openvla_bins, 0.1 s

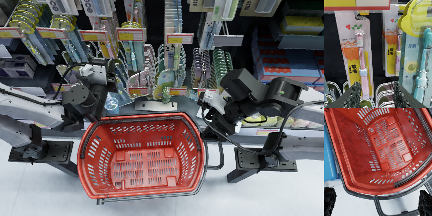R 139 58 704, -58 43 69, 32 -67 67, 82. L -176 -146 717, 13 -90 42, 99 13 -3, 36. Camera 1222, 2 -44 -90

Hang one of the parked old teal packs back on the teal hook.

128 128 128 128 128 128 221 139 128 128 131 130 131 100
